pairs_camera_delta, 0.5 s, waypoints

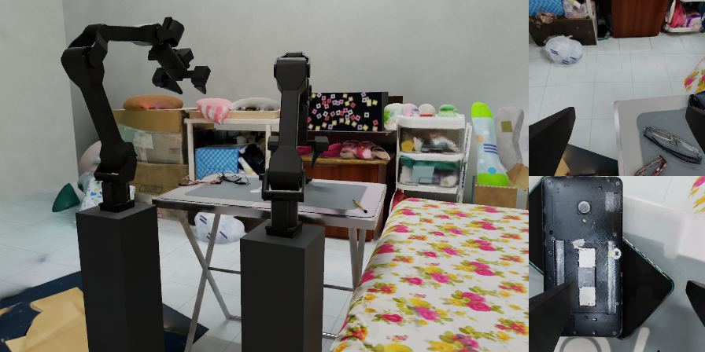R 106 -37 1339, 2 88 47, 100 2 -7, 86. L -231 -270 1334, 33 47 82, 91 7 -41, 86. Camera 294, 0 -98 -20

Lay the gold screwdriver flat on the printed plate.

R: position x=+116 y=+26 z=-131 rotation rx=-2.0 ry=-2.6 rz=-0.1 grip=-1 | L: position x=+0 y=+0 z=+0 grip=+1
